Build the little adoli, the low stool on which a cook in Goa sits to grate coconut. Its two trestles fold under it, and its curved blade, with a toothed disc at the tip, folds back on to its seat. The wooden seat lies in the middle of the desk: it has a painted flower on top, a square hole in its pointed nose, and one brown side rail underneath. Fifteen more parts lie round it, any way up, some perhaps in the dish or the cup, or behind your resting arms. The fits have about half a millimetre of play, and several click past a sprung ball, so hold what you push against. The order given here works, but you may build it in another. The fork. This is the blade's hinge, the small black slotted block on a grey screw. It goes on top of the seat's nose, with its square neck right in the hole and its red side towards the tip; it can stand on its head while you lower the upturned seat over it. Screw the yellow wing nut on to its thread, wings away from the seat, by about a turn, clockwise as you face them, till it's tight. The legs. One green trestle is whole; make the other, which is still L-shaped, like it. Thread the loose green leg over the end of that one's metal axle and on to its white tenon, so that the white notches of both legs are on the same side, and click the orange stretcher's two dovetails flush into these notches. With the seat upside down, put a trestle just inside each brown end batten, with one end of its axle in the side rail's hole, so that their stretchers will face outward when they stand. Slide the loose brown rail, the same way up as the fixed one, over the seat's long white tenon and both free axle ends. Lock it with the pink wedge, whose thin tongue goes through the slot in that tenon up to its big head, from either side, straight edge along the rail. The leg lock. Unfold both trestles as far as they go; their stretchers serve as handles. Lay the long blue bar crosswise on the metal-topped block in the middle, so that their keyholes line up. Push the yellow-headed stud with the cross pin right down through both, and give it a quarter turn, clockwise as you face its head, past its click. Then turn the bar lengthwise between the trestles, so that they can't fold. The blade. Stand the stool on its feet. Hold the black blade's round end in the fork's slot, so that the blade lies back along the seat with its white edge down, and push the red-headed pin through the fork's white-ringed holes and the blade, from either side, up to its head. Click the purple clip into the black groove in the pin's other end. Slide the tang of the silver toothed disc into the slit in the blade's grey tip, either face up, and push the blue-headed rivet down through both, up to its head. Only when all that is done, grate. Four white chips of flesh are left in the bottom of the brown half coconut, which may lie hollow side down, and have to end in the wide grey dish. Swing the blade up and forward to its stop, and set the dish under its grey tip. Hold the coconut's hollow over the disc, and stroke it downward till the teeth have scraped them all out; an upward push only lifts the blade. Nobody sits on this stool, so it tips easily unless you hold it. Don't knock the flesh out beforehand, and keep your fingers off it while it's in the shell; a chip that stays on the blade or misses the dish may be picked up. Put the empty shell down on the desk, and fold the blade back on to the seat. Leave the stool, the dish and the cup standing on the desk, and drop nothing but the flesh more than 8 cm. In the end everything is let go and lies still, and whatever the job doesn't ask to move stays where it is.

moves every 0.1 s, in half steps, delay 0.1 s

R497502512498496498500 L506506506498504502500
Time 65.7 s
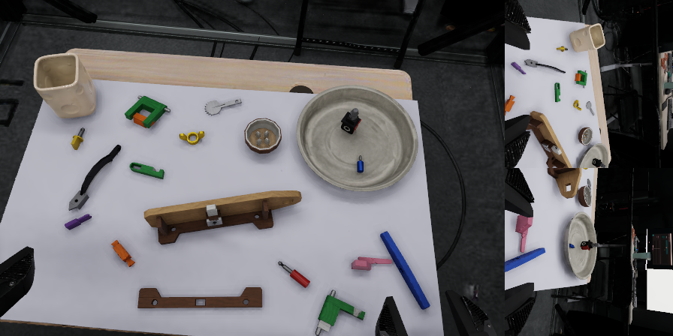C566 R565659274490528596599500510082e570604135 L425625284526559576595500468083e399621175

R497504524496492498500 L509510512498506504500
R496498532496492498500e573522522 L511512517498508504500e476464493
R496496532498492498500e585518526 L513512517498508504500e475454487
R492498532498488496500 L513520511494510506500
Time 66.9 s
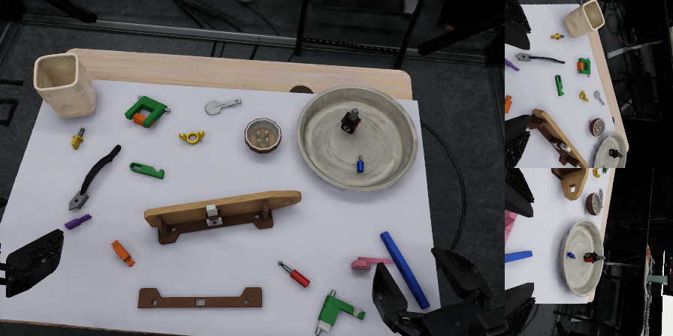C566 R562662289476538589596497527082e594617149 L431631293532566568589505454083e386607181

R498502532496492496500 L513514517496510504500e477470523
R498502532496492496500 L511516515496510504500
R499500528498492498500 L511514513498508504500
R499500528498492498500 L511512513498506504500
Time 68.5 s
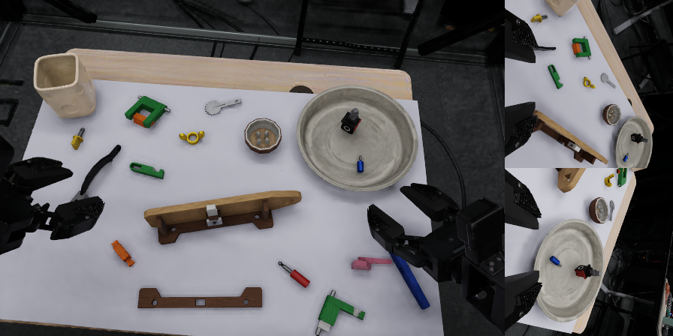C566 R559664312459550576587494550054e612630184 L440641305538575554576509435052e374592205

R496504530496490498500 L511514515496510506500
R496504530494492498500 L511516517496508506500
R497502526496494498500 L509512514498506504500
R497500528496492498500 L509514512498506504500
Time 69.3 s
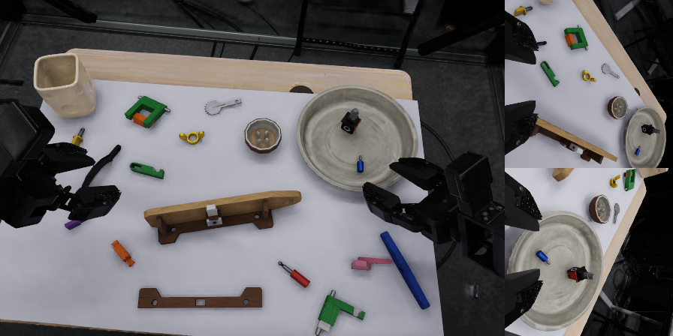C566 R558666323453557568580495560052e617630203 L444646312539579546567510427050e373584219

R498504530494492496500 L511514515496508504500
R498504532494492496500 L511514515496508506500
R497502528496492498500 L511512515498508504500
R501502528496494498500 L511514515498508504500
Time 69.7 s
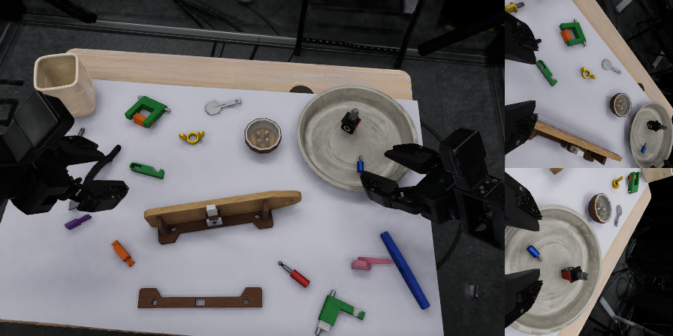C566 R557666328450560562576496565052e618628212 L447648315539582542563510423050e374580227

R499504528496492498500 L509516514496508504500
R498504530496492496500 L511514515496508504500
R498504530496492496500 L509514514498508506500
R496502530496492498500 L511514515496508506500
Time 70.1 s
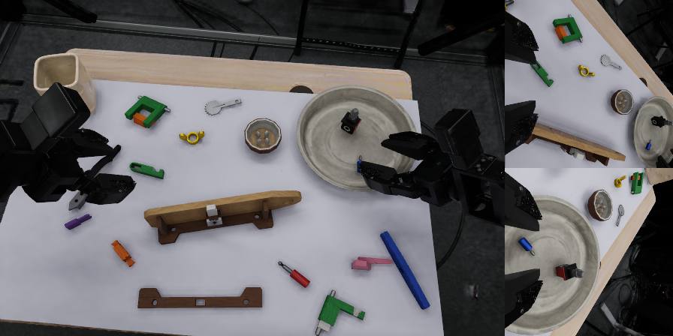C566 R556667334447563558572496570052e617627220 L449651318539584539558510419050e376576233

R496502532496492498500 L511514515496508504500
R496502532496492498500 L511514517496508504500
R497502528496492498500 L509514512498508504500
R497504526496492498500 L511514515498508504500
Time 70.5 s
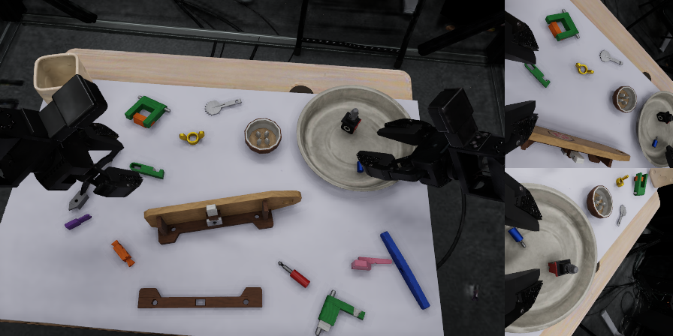C566 R556668340445565552567498574052e616625230 L451653321539586534552510415050e378573241

R497504528496492496500 L511516515496508504500
R496502532496492496500 L511514515496508504500
R494502532496492498500 L509514514496508504500
R496502532494492498500 L511514515498508506500
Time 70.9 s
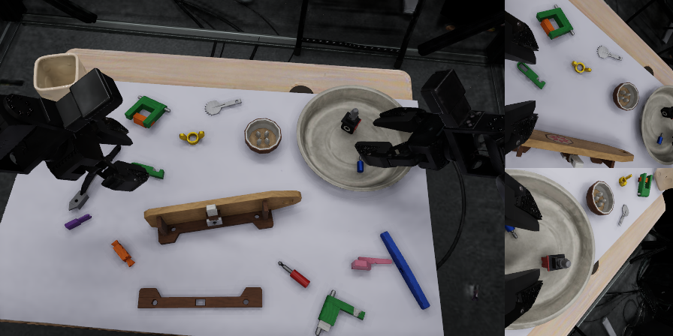C566 R555668345444568547563498578052e614623236 L453656324539587530548509413050e381571246

R498504530494492498500 L511516517498508506500
R498502532496492498500 L511516515496508504500
R499504526496494498500 L507514514496506504500
R499500514 L511514515498508504500
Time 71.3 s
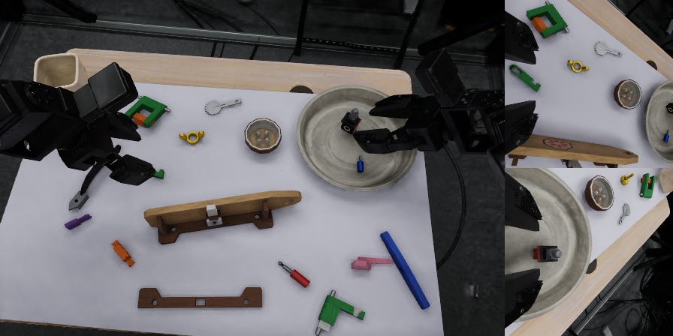C566 R554669351442570541558500581052e611620244 L455658327537589526543509410050e385569252

R500500506 L513516519498510506500
L513518519496510506500
L515518521496510506500
L513518521496510506500
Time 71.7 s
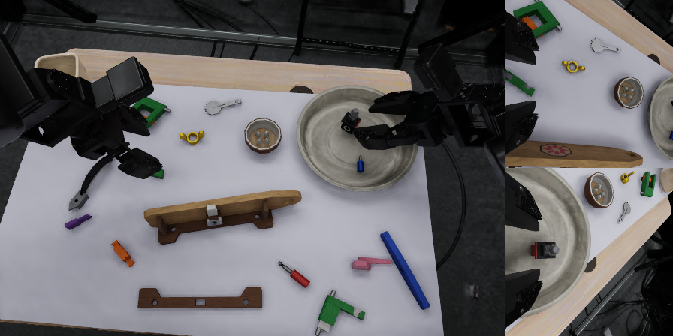C566 R554669352442571540558501582052e610620246 L458661331536591522536508407050e389568259

L513518519496510506500
L507512512498506504500
L509512512498508504500
L511516517496510504500
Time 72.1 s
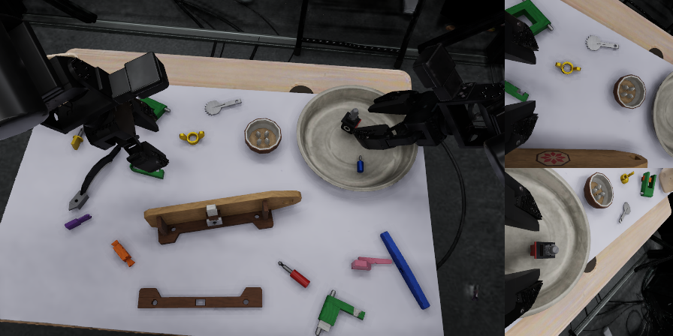C566 R554669352442571540557501582052e610620246 L460664334534592518531507405050e394568265

L515518519496510506500
L513518519496510506500
L513516517496510506500
L509516516496508506500
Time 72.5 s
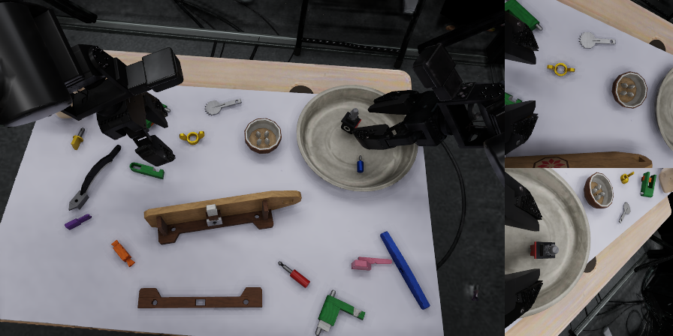C566 R554669352442571540557501582052e610620246 L463666338532594512523505403050e400568270

L511514515498506504500
L509512512498506504500
L507512510498506504500
L507510512498506502500
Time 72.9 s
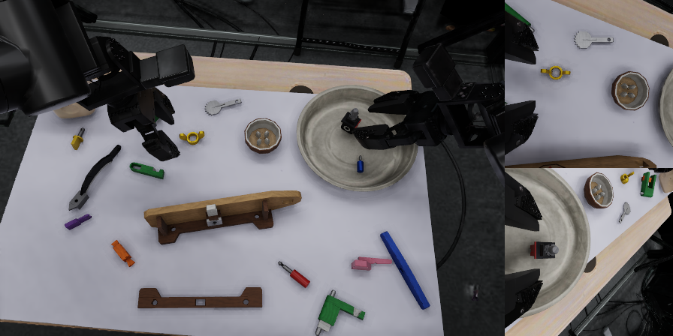C566 R554669352442571540557501582052e610620246 L465669341530595509519504402050e405568274

L506510508498506502500
L506510508
L506508506498504502500
L506506506498504504500
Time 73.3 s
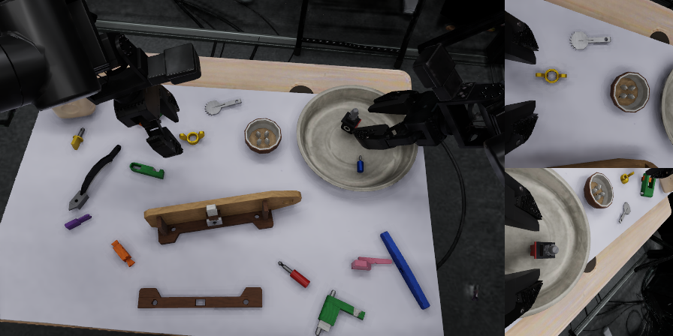C566 R554669352442571540557501582052e610620246 L466670343529595507515503401050e409569277

L506506508
L504508504498504502500
L502506504
L504506506498504502500
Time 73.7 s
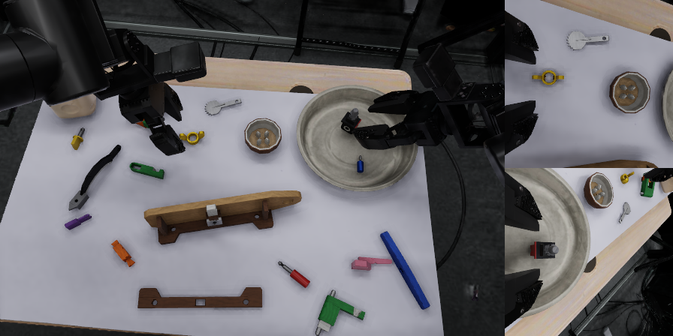C566 R554669352442571540557501582052e610620246 L467671344528596505513502401050e411569278

L504506504
L504506504
L504506504500504502500
L506506506
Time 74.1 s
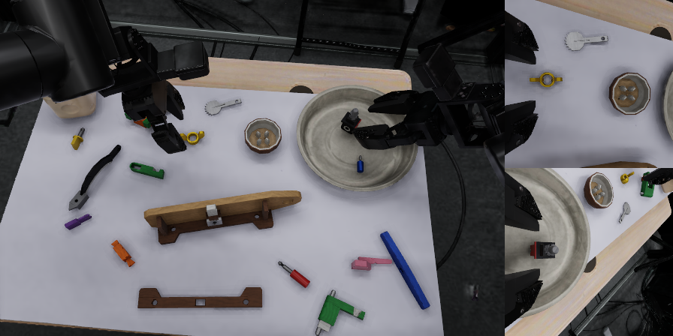C566 R554669352442571540557501582052e610620246 L468672345527596504511501401050e413570279

L504506504498504502500
L504506504
L504506506
L502504502
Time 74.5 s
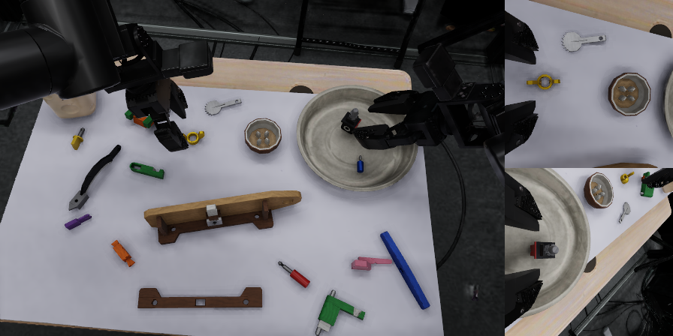C566 R554669352442571540557501582052e610620246 L469673346526596503509500400050e415571281

hold
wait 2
L504508500500500502490
L506514500498498504490
L504516498498496504492
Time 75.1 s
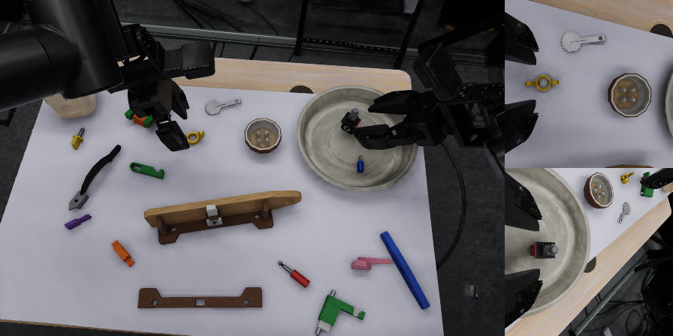C566 R554669352442571540557501582052e610620246 L469674347525597503509500400046e416571281

L504514500
L504512500500496500500
L506510500
L504510500500496502500
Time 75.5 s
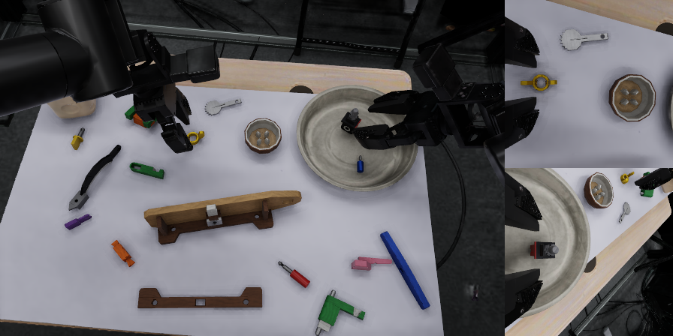C566 R554669352442571540557501582052e610620246 L470677347524597503512500401041e418573282

L504508500
L504506500
L504506502
L504508502
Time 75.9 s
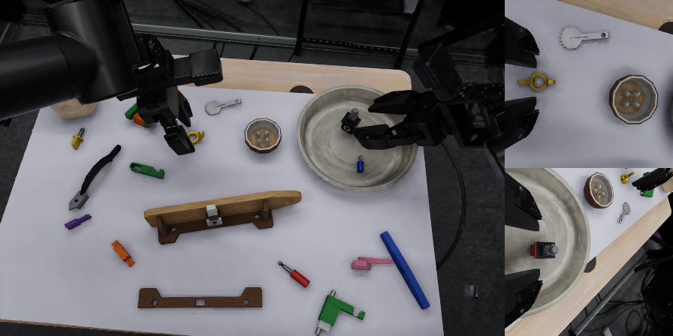C566 R554669352442571540557501582052e610620246 L470678347523597503513500401041e419574283

L504508500
L504508500
L504506502
L506506502
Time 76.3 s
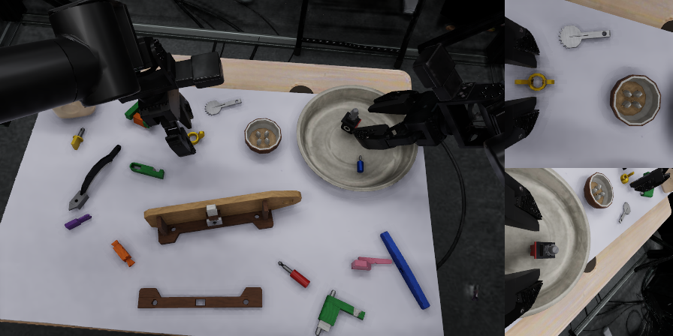C566 R554669352442571540557501582052e610620246 L470680346523597503513500401041e420575283

L506506502
L504508502
L504506502
L502502502
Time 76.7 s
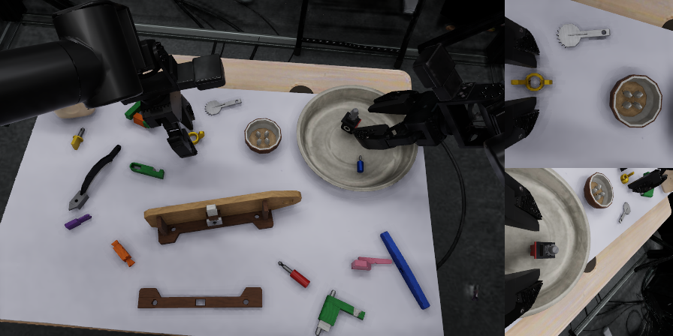C566 R554669352442571540557501582052e610620246 L471682347523597503513500401041e420575283

hold
hold
hold
L502500502500498500460
L502500500500498500460
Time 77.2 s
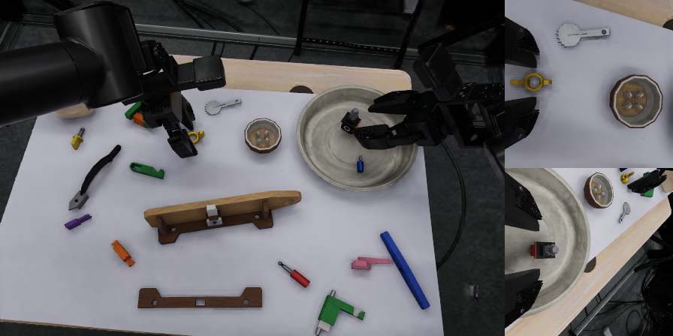C566 R554669352442571540557501582052e610620246 L471682347523597503513500401036e421576283

L502500498500500500469
L502500498500500500476
L500500498500500500476
L500500500500500500476
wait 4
L507456486
L513414475498498500490
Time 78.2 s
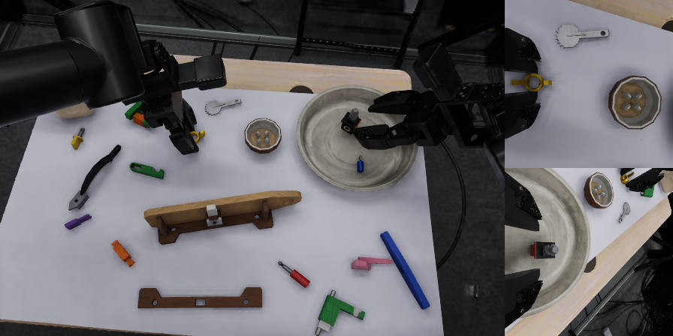C566 R554669352442571540557501582052e610620246 L471681346523597503514499401025e420574283

L526388467502496498490
L530392459502494498490
L539404444502494498490
L541410438502494498490
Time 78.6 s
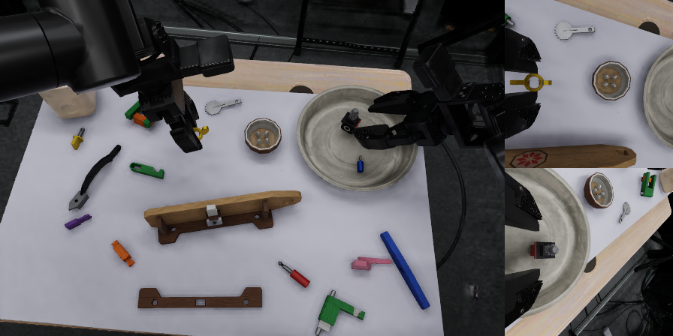C566 R554669352442571540557501582052e610620246 L476662338523597503518499402025e416564280

L533442450500496500490
L519472471
L513490477500496500490
L515490475
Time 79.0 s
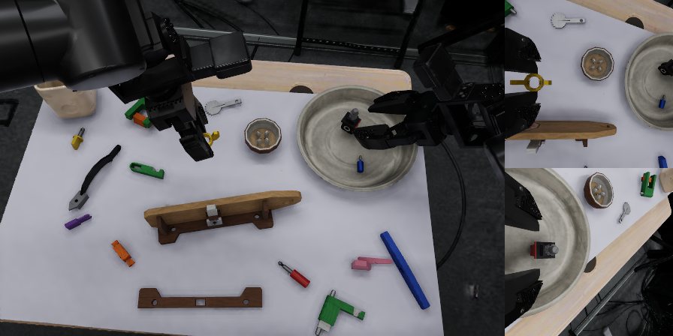C566 R554669352442571540557501582052e610620246 L482652329523597504521500402025e414558277

L515490475
L515490475500498500490
L513490475
L511490481500498500490
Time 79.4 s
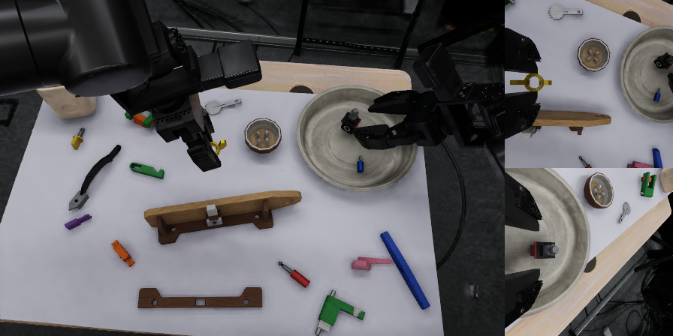C566 R554669352442571540557501582052e610620246 L485650324523597505522499403025e414558277

L511494481
L513496477502496500490
L515498473
L515500471498498500490
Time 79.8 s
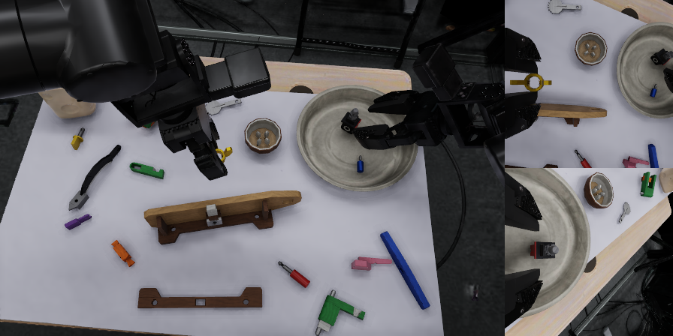C566 R554669352442571540557501582052e610620246 L488649319523597506525500403025e414557277

L513500473
L515500473500498500490
L515500473
L515500473498498500490
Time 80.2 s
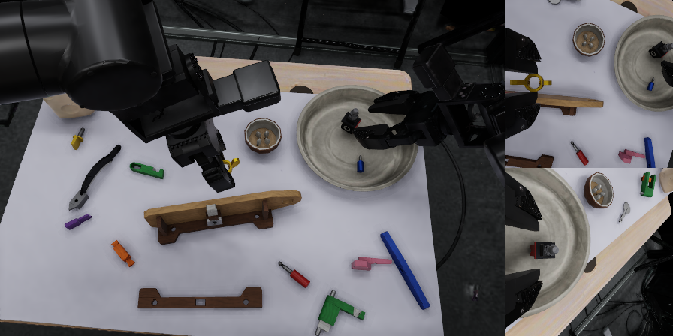C566 R554669352442571540557501582052e610620246 L491649314523597507527500404025e415557277

L515500473498498500490
L515500473500498500490
L515500471
L517500471500498500490
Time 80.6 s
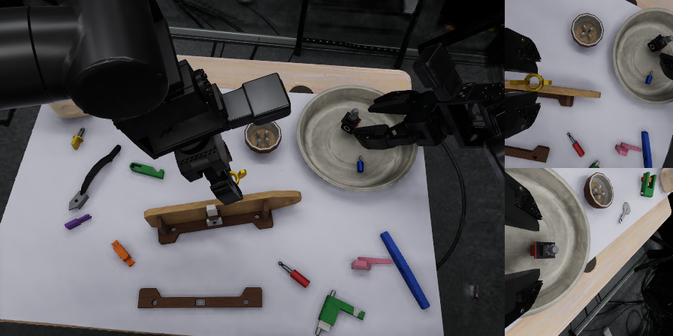C566 R554669352442571540557501582052e610620246 L494649309523597507529500404025e416557278

L517500473
L515500473500498500490
L515500473
L515500473500498500490
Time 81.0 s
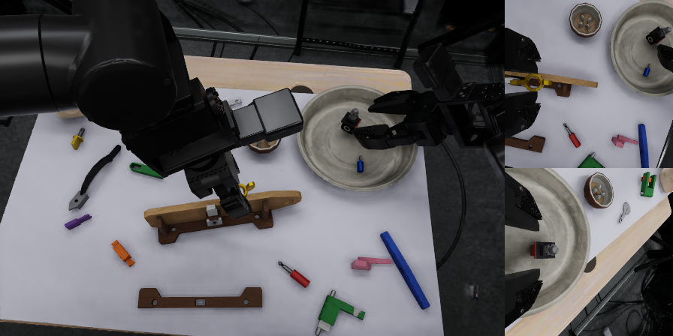C566 R554669352442571540557501582052e610620246 L497649304523597508530500405025e417557278

L513500475500496500490
L513502475
L513502473
L513502471500498500490
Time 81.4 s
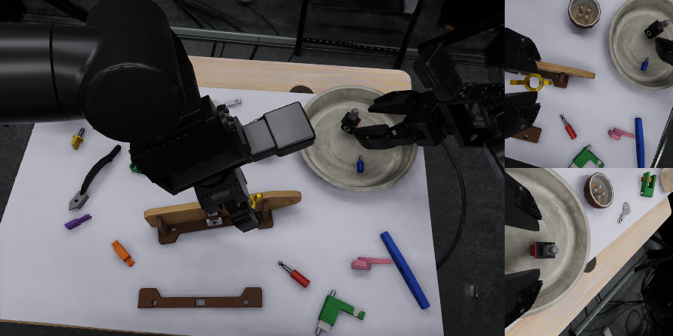C566 R554669352442571540557501582052e610620246 L500649300523597508532500405025e418556278

L513500473
L513502473498498500490
L513502473500496500490
L513502473
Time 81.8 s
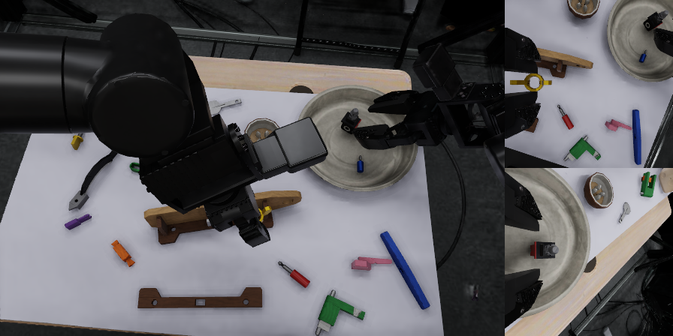C566 R554669352442571540557501582052e610620246 L503649295524597509535500406025e419555279

L513504473
L513506475500498502490
L511508473
L511508473498498500490
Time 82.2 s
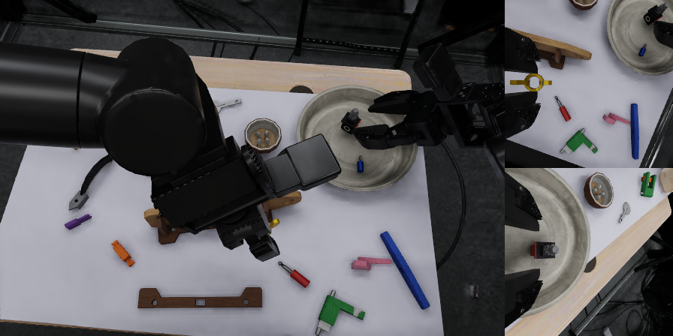C566 R554669352442571540557501582052e610620246 L507650289523597510536501407025e422554280

L513506473
L513508473500498500490
L513508471500498500490
L509508474
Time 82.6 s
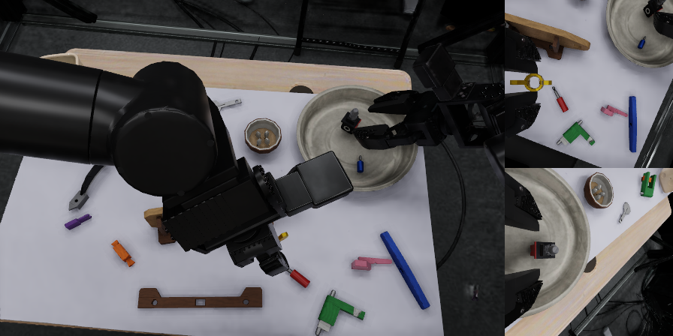C566 R554669352442571540557501582052e610620246 L510651284524597510538500408025e424555280

L509514476498498502490
L509520478
L509522476500498502490
L509522476
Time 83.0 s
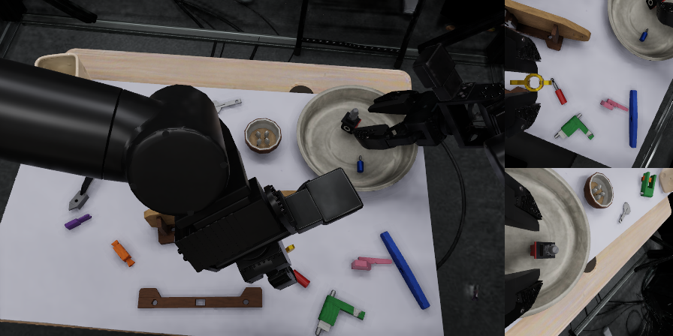C566 R554669352442571540557501582052e610620246 L512653281523597510540500408025e426555281

L509522474498498500490
L507522476
L507522476
L507520478500498502490
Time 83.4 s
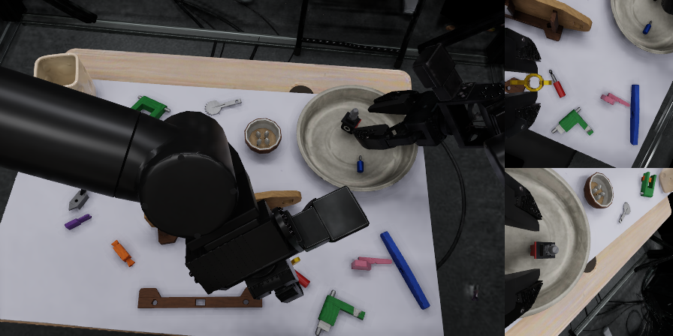C566 R554669352442571540557501582052e610620246 L514657277523597510541500409025e428558283

L507522480
L507526480
L505528480500498500490
L505526480
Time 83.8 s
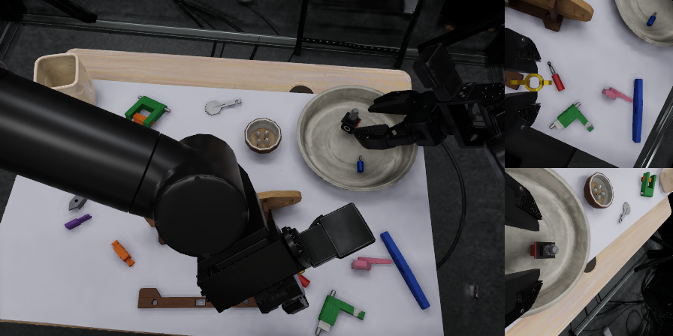C566 R554669352442571540557501582052e610620246 L516661274523597511542501409025e431561285

L505526478
L507526480
L507526482498498502490
L505524482
